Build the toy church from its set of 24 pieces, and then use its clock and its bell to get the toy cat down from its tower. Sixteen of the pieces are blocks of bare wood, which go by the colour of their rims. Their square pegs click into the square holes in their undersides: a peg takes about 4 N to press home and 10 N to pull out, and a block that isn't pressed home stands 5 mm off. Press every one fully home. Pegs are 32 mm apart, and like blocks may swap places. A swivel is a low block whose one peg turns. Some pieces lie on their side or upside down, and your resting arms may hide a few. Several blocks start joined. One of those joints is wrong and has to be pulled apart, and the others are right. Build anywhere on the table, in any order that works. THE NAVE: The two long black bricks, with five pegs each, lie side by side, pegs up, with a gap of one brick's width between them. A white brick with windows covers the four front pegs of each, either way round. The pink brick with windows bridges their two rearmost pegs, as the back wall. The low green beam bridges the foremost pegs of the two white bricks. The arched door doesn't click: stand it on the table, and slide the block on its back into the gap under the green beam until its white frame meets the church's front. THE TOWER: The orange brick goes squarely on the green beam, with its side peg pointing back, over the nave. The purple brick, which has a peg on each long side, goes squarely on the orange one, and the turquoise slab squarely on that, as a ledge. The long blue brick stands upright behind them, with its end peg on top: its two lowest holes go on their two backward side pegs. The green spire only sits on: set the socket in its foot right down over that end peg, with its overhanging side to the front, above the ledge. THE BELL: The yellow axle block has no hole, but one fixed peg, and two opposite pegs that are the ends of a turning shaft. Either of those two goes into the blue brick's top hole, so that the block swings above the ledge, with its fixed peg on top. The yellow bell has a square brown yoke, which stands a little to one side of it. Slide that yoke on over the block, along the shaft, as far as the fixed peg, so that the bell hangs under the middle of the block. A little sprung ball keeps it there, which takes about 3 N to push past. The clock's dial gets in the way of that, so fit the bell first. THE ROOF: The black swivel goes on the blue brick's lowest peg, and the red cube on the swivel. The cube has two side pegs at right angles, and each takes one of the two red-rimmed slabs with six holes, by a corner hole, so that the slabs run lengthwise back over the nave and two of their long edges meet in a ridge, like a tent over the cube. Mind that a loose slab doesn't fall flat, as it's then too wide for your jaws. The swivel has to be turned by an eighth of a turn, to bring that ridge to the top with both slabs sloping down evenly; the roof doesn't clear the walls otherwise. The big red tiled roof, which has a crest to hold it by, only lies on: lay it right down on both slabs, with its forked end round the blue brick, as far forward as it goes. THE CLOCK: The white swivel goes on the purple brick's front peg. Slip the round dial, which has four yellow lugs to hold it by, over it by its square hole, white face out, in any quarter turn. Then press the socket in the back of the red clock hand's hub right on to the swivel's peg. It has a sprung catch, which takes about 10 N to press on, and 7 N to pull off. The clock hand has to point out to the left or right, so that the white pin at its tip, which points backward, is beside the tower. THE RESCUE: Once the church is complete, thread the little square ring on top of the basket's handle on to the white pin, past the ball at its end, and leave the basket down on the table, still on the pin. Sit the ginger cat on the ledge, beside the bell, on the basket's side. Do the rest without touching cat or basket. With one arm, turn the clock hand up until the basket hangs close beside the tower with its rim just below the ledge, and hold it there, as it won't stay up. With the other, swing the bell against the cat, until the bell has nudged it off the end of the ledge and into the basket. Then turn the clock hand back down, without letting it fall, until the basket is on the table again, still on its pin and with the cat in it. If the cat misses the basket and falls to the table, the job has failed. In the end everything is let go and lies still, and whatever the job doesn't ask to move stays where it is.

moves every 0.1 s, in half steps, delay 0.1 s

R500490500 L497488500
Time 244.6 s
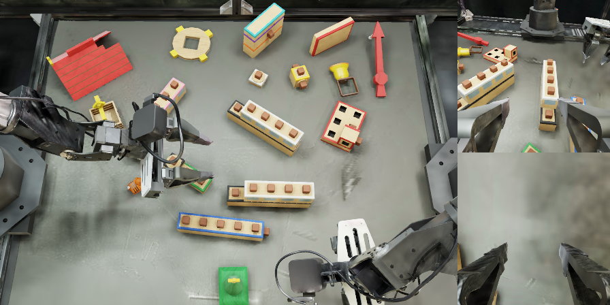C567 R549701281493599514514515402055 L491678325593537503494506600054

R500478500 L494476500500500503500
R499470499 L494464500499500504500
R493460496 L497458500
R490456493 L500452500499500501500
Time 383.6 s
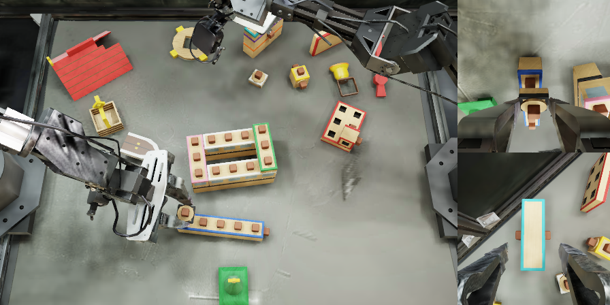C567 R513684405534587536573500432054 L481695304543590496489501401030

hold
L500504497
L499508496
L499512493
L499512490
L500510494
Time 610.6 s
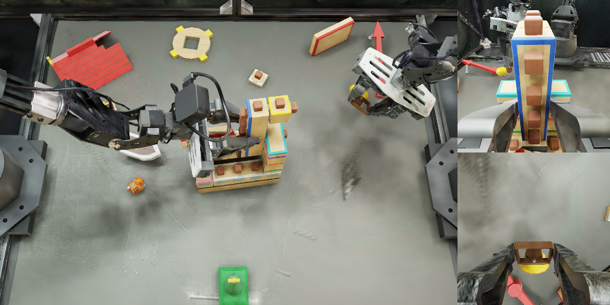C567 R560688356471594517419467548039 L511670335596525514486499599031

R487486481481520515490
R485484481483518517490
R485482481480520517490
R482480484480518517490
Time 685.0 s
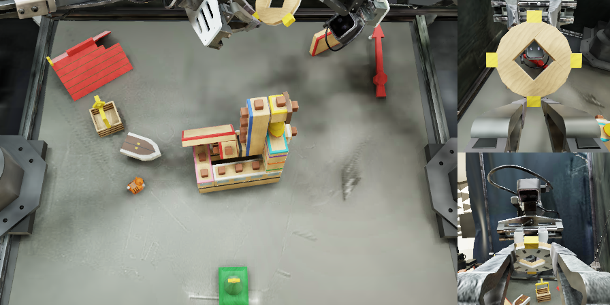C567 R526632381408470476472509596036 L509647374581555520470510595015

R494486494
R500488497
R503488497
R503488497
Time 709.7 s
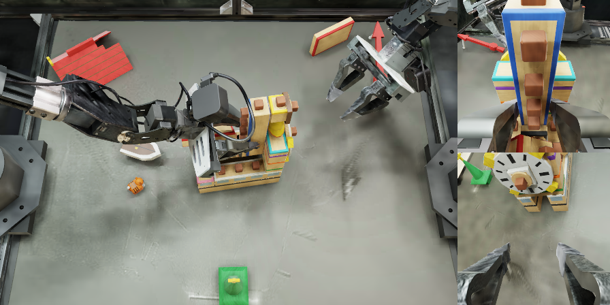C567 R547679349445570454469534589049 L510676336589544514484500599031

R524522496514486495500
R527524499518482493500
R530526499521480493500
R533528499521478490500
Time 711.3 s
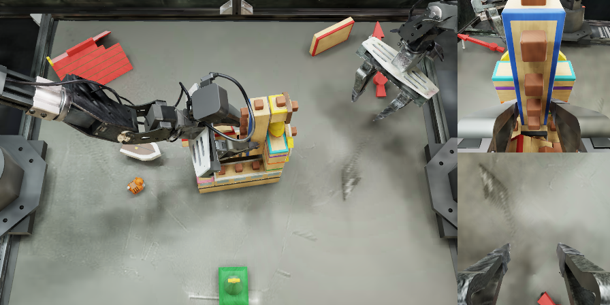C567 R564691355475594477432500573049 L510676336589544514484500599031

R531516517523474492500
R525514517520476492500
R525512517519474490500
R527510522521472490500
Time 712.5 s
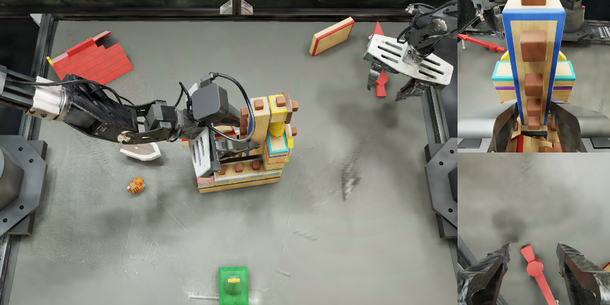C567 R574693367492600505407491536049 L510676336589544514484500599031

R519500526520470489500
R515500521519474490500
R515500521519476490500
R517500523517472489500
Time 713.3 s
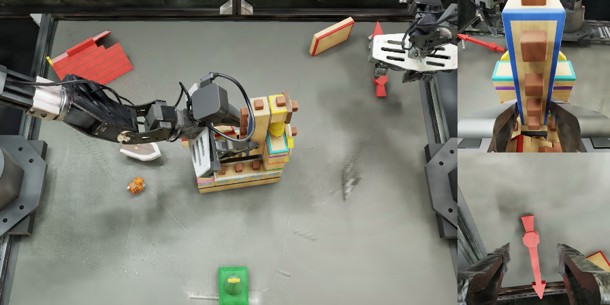C567 R578690374497597524401495509049 L510676336589544514484500599031

R507502513510484493500
R506508509506488494500
R507514507504490496500
R508518509503492494500
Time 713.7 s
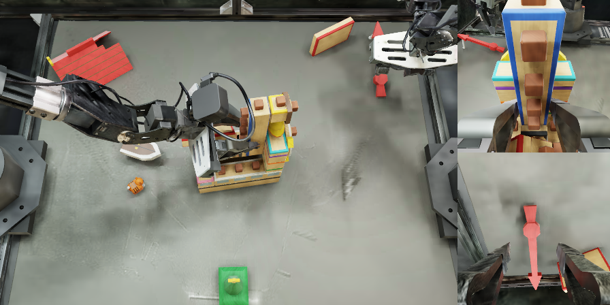C567 R578690377497596529400497501049 L510676336589544514484500599031

R506520509503494494500
R507518507503494494500
R507518507501494496500
R510518507
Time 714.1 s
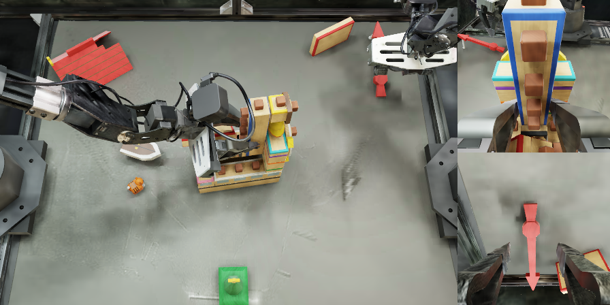C567 R578692378498595531400498498049 L510676336589544514484500599031

R508516506501496496500
R508516506
R510520504
R507520504
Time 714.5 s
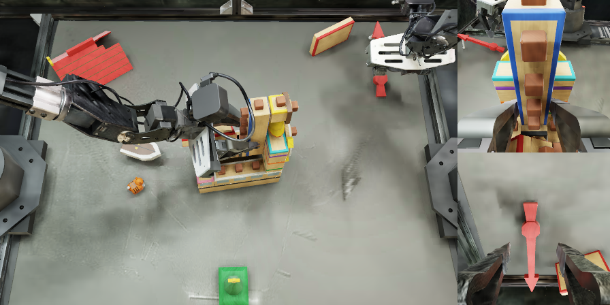C567 R578693379497595532400499496049 L510676336589544514484500599031

R508520503
R508518506
R508518506
R510518504
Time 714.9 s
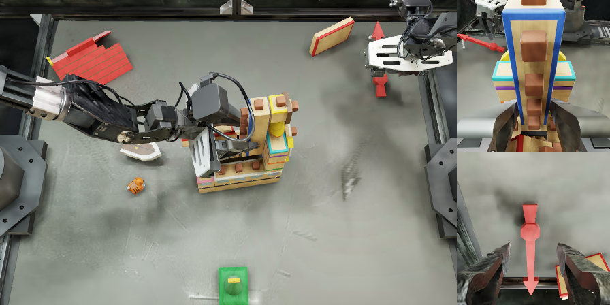C567 R578695379497595532400499496049 L510676336589544514484500599031

R508514503
R508512500
R508510500
R508508500
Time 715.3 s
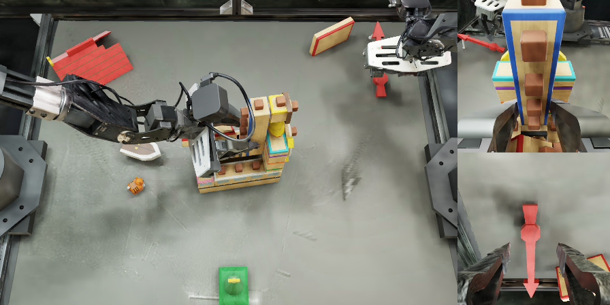C567 R578696380498595532400499496049 L510676336589544514484500599031

R508508500
R507506501
R504504501
R503502500
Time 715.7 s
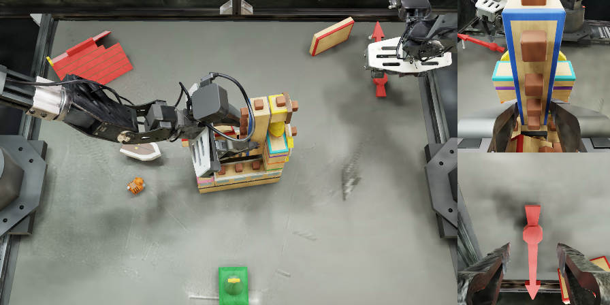C567 R579697380498595532400500496049 L510676336589544514484500599031

hold
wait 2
R500508503
R500516503
R500518506
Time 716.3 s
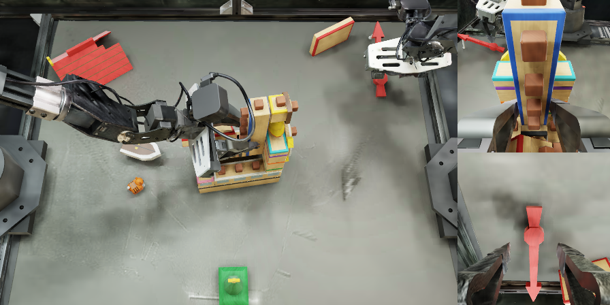C567 R579698380499595532400500495049 L510676336589544514484500599031

R500518506
R500516506
R500512506
R500512506
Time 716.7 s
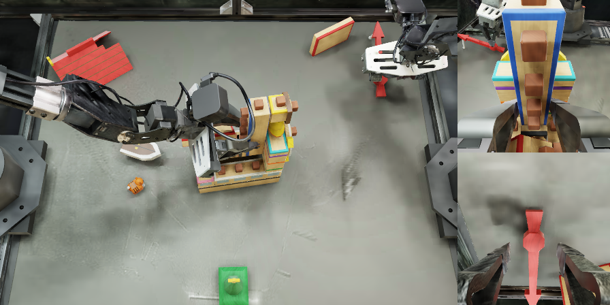C567 R579701381499595532400500495049 L510676336589544514484500599031

R501512504
R501510504
R501508504
R500508506
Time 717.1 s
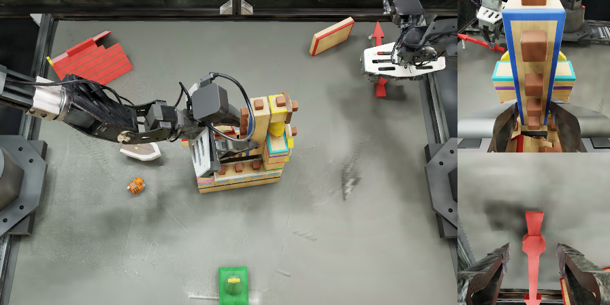C567 R579703382499595532400500495049 L510676336589544514484500599031

R501510504
R503510503
R500510506
R500510503
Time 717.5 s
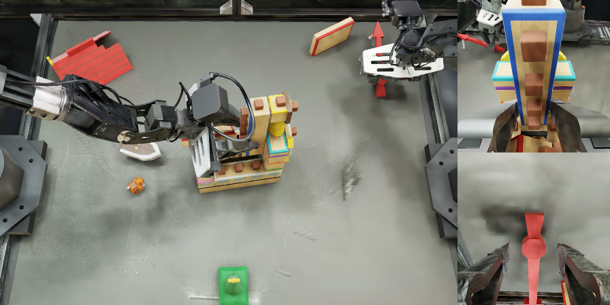C567 R579704382499595532400500495049 L510676336589544514484500599031

R499510504
R501510504
R501508504
R501506504
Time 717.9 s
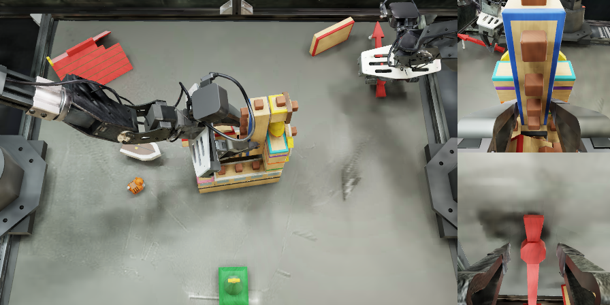C567 R579706383499595532400500495049 L510676336589544514484500599031

hold
hold
hold
hold
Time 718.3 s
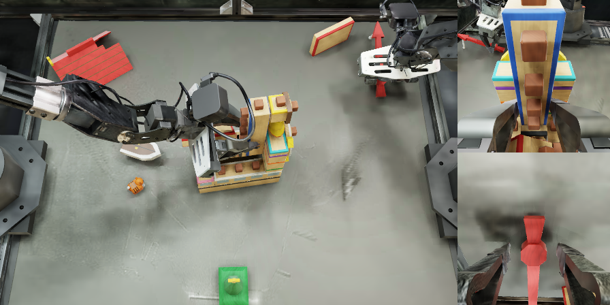C567 R579707383499595532400500495049 L510676336589544514484500599031

R500498500500502500460
R500498500500502500460
R500498500500500500465
R500498500500500500475
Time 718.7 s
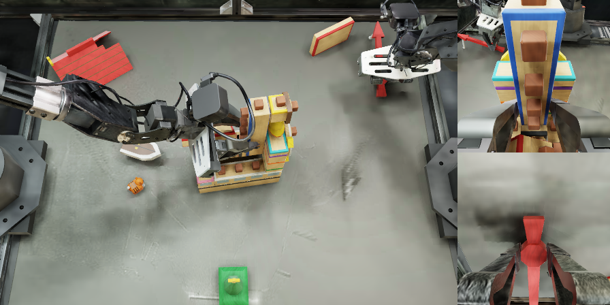C567 R579707383499595532400500496026 L510676336589544514484500599031

R499498501500500500475
R499498501500500500475
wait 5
R496488504503498503490
R490476510
R490472513504500504490
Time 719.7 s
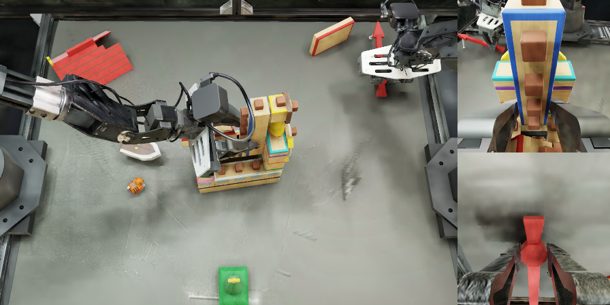C567 R579706383499595532400500496026 L510676336589544514484500599031

R491468511504500504490
R493466510
R494462508
R494466508
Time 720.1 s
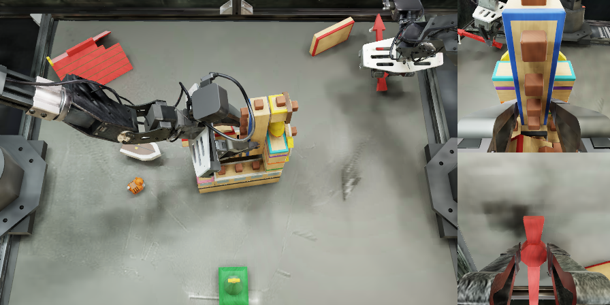C567 R578701384497594533400499495026 L510676336589544514484500599031

R496466507
R496464507
R496462504
R497462503
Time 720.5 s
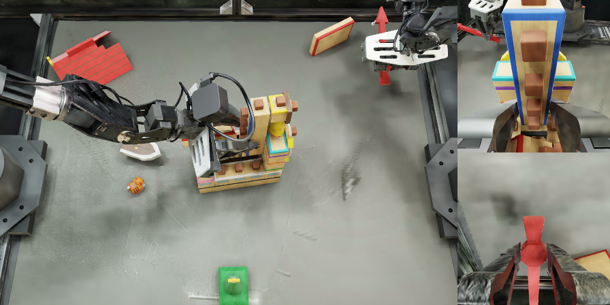C567 R578696384497594533400499496026 L510676336589544514484500599031

R496466504
R493466507503502503490
R489466508503504506490
R486464508501506507490
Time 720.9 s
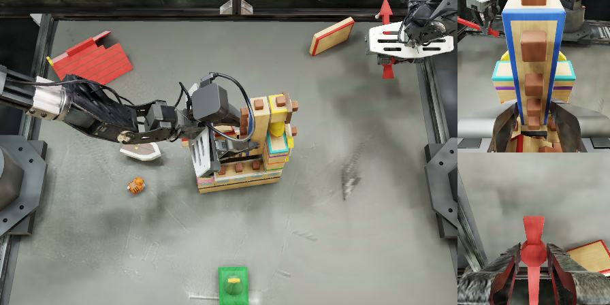C567 R578691385497594533400498497026 L510676336589544514484500599031

R483464508501506507490
R483462508501504507490
R483462508501504507490
R486468508503504506490
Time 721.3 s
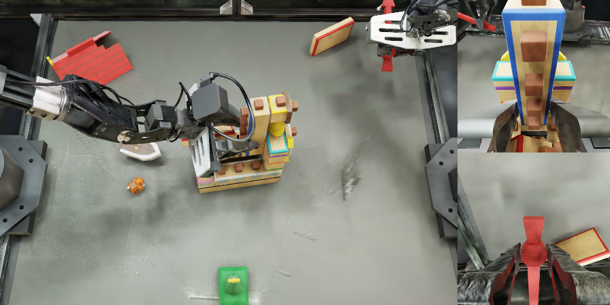C567 R576685385495594533400494501026 L510676336589544514484500599031

R484468507501502507490
R482464504500502508490
R483464503499504507490
R482462504500504508490
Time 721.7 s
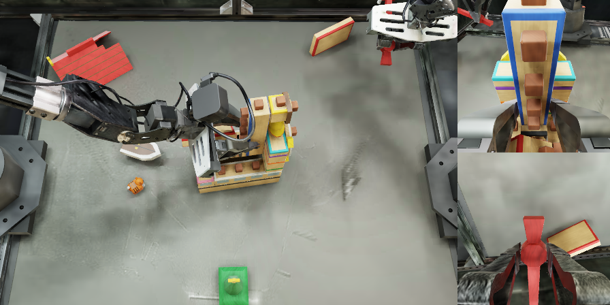C567 R574680386492594532400491504026 L510676336589544514484500599031

R482460504500504508490
R482460504500504508490
R483462503500504508490
R482462501500504508490
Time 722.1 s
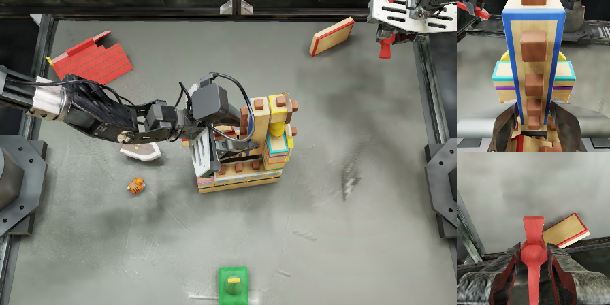C567 R572675385489595531401487507026 L510676336589544514484500599031

R480466494496506510490
R479468487493506513490
R479472484490508513490
R478470483490508513490
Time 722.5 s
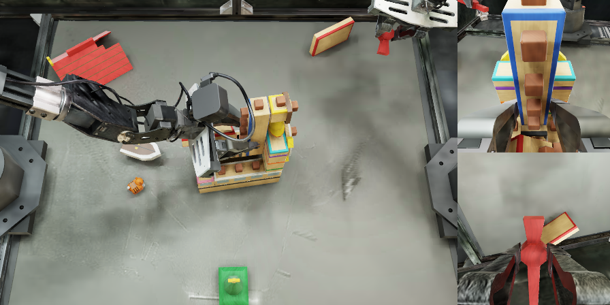C567 R569670384485595527402482511026 L510676336589544514484500599031

R480474486491508511490
R482482481489508511490
R481494474486510511490
R482498473483510511490
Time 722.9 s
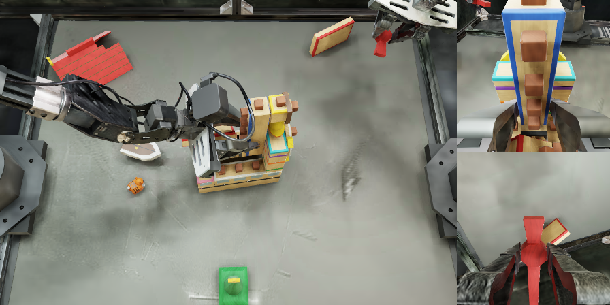C567 R567667380481596520404477518026 L510676336589544514484500599031

R485500473484510510490
R488506470484510510490
R489510472483512508490
R492516469482512507490
